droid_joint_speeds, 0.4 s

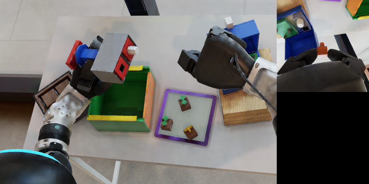R joints -61 -65 69 23 -59 -20 -54, 376 -133 188, 62 24 -75, -9 97 24, 20, tips -20 74 128, -20 99 122, -51 43 53. L joints -43 -1 37 54 -23 21 -55, 359 81 218, -8 -39 92, 98 -22 -1, 19, tips 19 69 125, 15 90 124, 47 33 51. Camera 1 -199 854, 40 25 -88, 12 -97 -23

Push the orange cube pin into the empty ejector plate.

[0.48, -0.07, -0.23, -0.72, 0.50, 0.64, 0.16, 1.00, 0.000, 0.000, 0.000, 0.000, 0.000, 0.000, 0.000, 0.000, 0.000, 0.00, 0.00, 0.00, 0.00, 0.00, 0.00, 0.00, 1.00, 0.000, 0.000, 0.000, 0.000, 0.000, 0.000, 0.000, 0.000, 0.000]
